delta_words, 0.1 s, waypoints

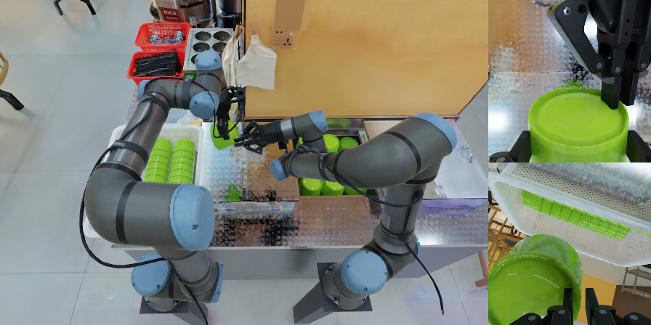R -21 847 657, -91 41 -1, 15 31 -94, 15. L -61 822 698, 15 99 0, 0 0 -100, 84. Camera 1188, 0 83 56, 100 0 0

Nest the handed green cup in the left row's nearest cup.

R right 20 up 10 tipaway 0 open 8 L left 15 down 5 near 10 tipaway 0 close 10
